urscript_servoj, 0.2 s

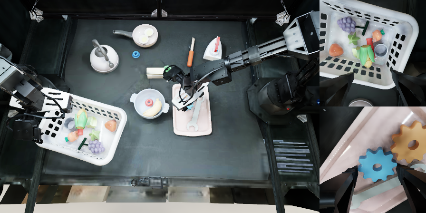R joints 1 11 27 1 52 49, -22 -123 19, -1 -1 -100, 68 -73 0, 52. L joints -34 -29 34 -1 85 56, -113 302 186, 0 0 -100, 3 100 0, 62. Camera -318 -13 784, 35 0 -94, 2 -100 0
servoj([0.0249, 0.1845, 0.4786, 0.0140, 0.9028, 0.8613]) # right
rq_move(44) # right
servoj([-0.5981, -0.5106, 0.5904, -0.0231, 1.4803, 0.9852]) # left
rq_move(5) # left

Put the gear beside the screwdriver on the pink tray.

servoj([0.0357, 0.1918, 0.4782, 0.0116, 0.8972, 0.8641]) # right
rq_move(207) # right
rq_move(1) # left
